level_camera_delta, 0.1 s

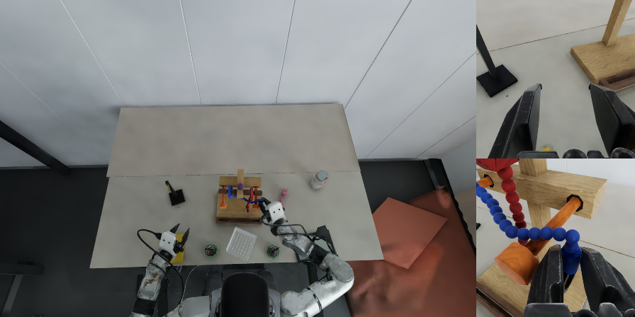R 95 934 277, -47 28 84, 88 2 48, 13. L -199 972 182, 37 35 86, 92 -1 -39, 37. Camera 1104, 1 90 44, 100 -1 0

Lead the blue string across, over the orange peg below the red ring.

R499515502501501499487 L500500500500500500501
